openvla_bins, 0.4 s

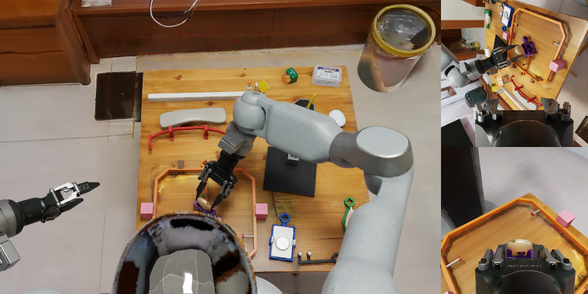R -42 149 1288, -42 79 45, -79 -56 24, 46. L -290 102 1061, 61 -18 77, -62 50 61, 78. Camera 1318, 0 -44 -90

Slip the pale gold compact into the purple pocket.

128 131 132 127 125 129 4 128 128 128 128 128 128 196
